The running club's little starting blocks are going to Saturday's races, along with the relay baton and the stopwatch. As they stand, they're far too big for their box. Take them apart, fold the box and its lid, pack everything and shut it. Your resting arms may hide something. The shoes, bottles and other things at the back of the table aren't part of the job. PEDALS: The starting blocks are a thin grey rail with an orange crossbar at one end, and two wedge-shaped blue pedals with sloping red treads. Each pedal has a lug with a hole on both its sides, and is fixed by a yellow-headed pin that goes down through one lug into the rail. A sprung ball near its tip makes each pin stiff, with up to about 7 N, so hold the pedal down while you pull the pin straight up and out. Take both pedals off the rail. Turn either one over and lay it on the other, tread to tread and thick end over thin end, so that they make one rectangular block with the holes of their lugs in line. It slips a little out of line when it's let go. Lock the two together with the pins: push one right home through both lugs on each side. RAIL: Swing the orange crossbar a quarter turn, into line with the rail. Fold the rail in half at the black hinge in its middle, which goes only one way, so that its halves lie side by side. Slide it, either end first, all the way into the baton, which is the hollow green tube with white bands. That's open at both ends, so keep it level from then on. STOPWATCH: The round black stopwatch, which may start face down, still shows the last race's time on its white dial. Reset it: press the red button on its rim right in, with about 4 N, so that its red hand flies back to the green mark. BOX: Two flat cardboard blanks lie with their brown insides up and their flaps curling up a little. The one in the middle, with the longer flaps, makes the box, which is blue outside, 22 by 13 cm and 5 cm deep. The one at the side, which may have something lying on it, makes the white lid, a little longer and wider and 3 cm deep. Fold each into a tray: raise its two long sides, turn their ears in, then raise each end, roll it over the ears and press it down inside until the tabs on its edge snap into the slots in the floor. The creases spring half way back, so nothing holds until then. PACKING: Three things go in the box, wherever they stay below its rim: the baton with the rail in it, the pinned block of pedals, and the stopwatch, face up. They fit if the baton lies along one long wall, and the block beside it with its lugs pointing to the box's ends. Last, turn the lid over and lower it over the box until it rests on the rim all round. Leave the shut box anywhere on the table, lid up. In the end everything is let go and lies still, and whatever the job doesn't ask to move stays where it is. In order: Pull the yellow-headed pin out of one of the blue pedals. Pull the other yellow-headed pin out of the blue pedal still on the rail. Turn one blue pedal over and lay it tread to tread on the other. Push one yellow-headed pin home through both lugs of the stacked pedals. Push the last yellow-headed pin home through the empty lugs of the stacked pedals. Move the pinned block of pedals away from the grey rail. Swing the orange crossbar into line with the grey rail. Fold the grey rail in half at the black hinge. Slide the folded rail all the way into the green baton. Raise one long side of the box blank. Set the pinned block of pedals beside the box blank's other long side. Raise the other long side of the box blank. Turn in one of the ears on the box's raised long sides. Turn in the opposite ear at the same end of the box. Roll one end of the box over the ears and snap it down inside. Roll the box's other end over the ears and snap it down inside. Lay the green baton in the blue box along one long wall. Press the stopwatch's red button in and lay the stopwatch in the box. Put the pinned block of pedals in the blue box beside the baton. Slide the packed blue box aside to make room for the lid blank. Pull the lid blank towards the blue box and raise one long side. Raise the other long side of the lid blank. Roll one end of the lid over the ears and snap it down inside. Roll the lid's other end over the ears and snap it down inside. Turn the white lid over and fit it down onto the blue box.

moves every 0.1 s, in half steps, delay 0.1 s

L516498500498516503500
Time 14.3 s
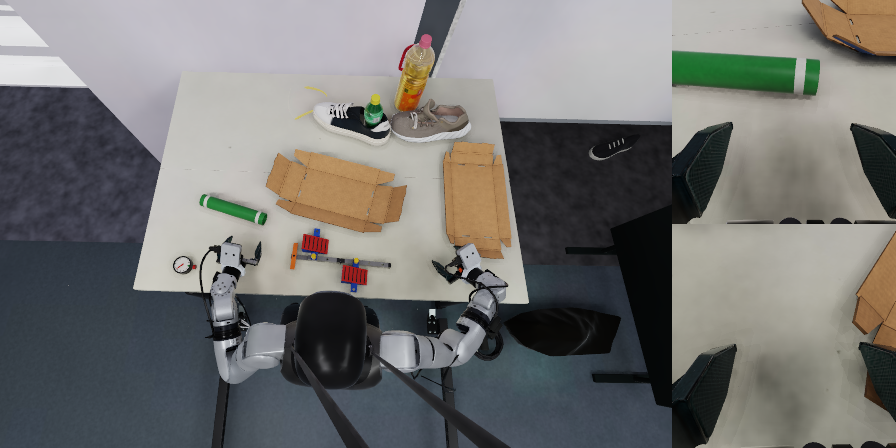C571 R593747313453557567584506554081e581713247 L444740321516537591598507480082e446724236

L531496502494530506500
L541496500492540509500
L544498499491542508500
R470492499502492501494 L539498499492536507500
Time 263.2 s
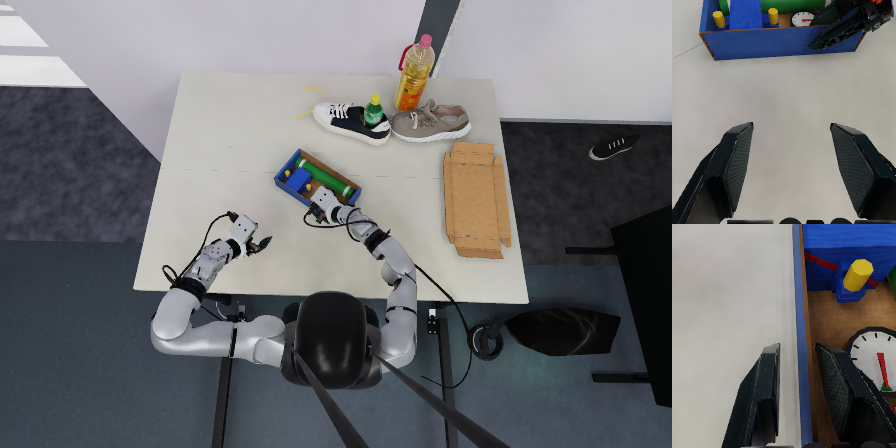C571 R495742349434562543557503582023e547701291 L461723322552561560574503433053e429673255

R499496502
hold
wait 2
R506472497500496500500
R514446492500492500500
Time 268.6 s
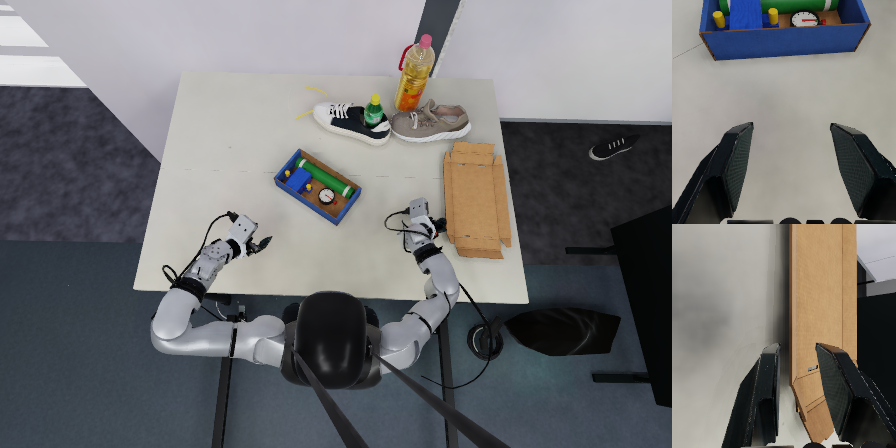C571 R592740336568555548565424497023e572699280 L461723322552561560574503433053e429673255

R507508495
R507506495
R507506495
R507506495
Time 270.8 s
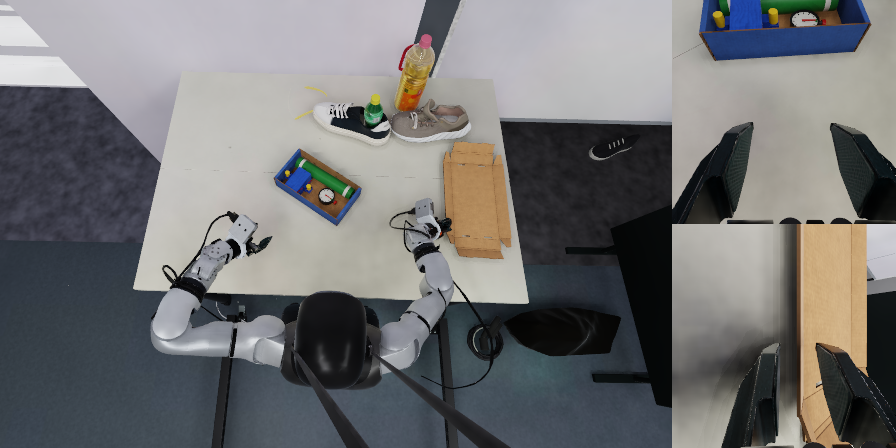C571 R598746338569555547563423497023e569701282 L461723322552561560574503433053e429673255

R501496503501500498490
R501496503501500498490
R502496501501500498494
R502494501
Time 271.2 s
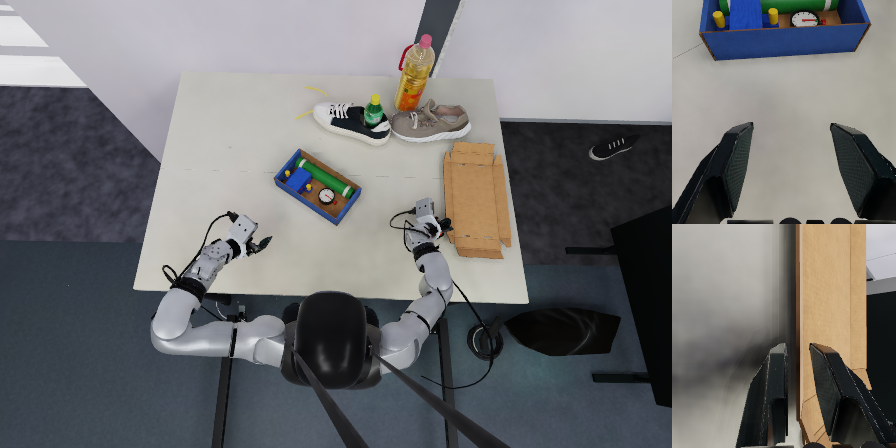C571 R599746338569555547563423497014e569701282 L461723322552561560574503433053e429673255

R502494501
R502496501
R503498499500502500494
R503498499500502500494
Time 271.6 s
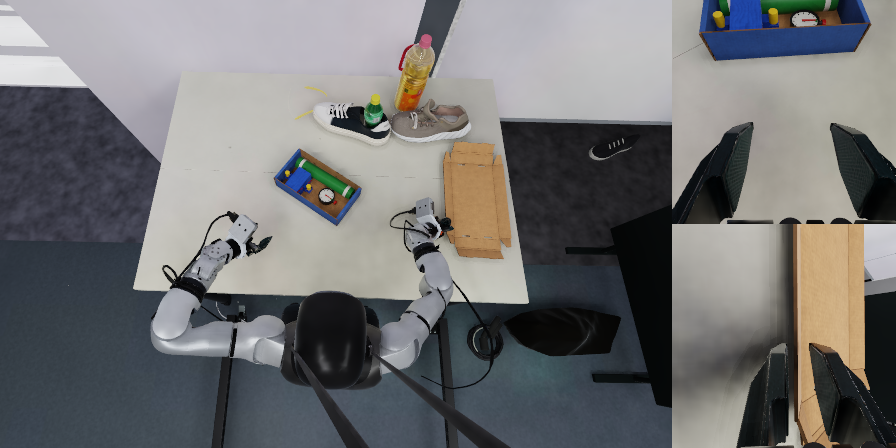C571 R599746338570554547563422496013e569701282 L461723322552561560574503433053e429673255

hold
hold
hold
hold
R499500502500500500493
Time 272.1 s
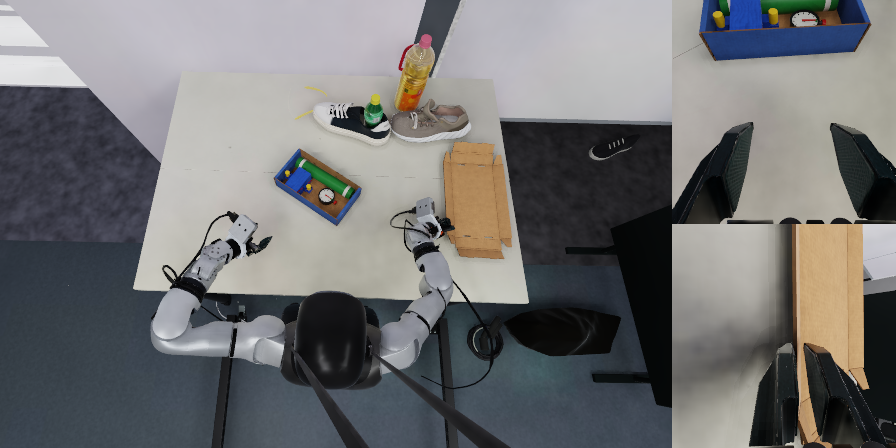C571 R599745338570554547563422496007e569701282 L461723322552561560574503433053e429673255

R499500502500500500493
hold
hold
hold
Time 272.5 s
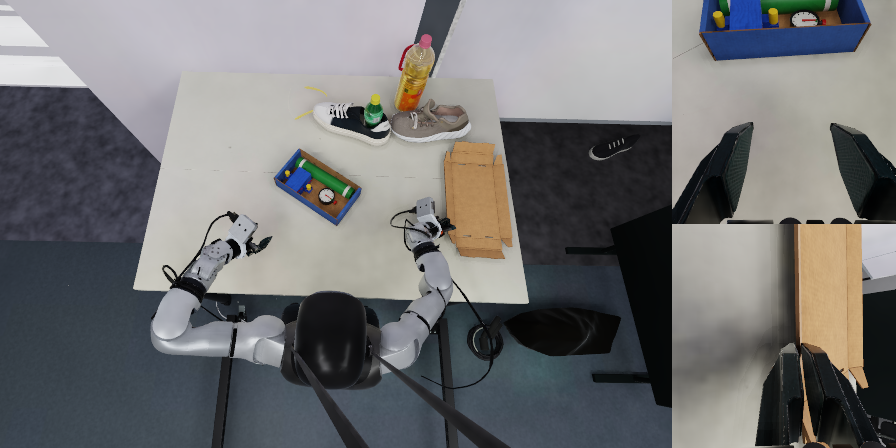C571 R599745338570554547562422496003e570701281 L461723322552561560574503433053e429673255

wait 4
R492500477498486508498
R485498457496472516498
R471500445493460524498
R463498447494458527498
R448506450494454531498
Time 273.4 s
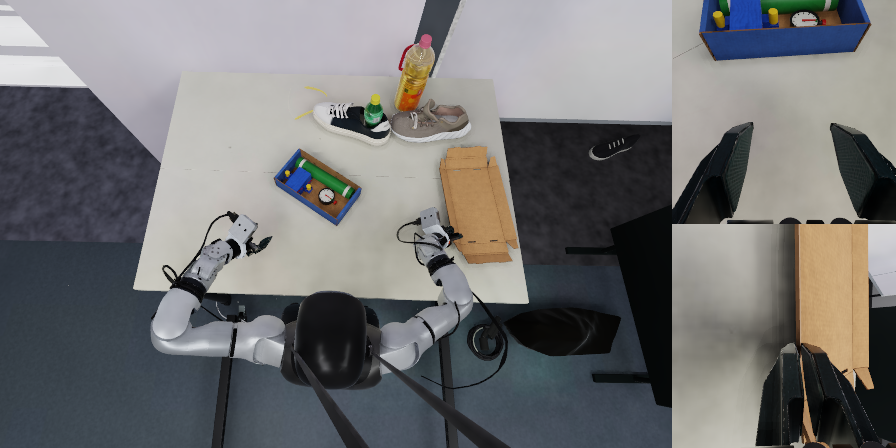C571 R600744330559559554567426508003e579696272 L461723322552561560574503433053e429673255

R452504447492456530498
R454504447492454530498
R458504444491456527498
R461504443491456527498
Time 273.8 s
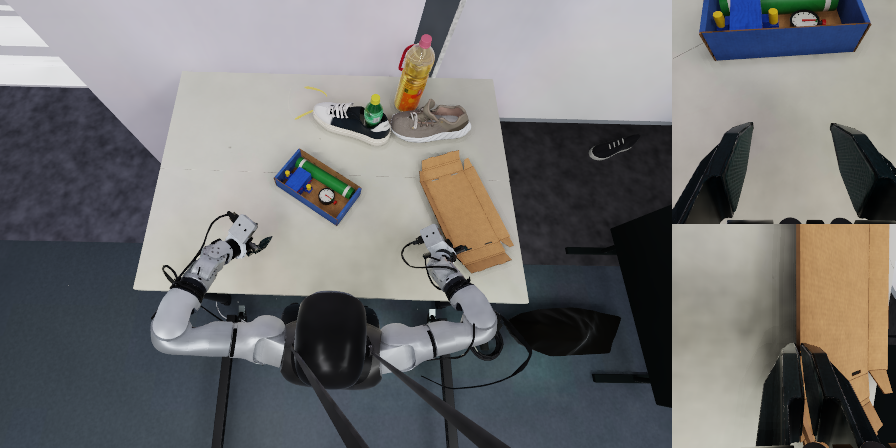C571 R596744321535569563573437528003e586687259 L461723322552561560574503433053e429673255

R465500444492458526498
R463502447492456526498
R468500450492456523498
R473500455489456519499
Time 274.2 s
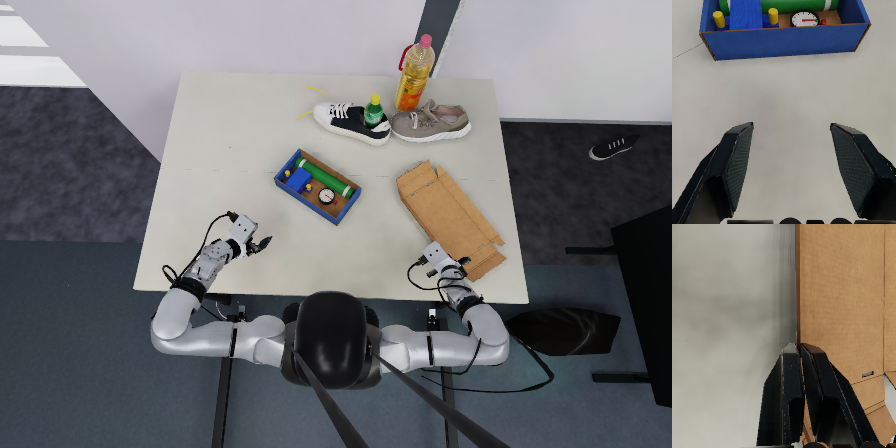C571 R591744311508576565571450549003e586677250 L461723322552561560574503433053e429673255

R481500457486458517499
R486500460485458514499
R490500460482460511499
R495500460483460509499
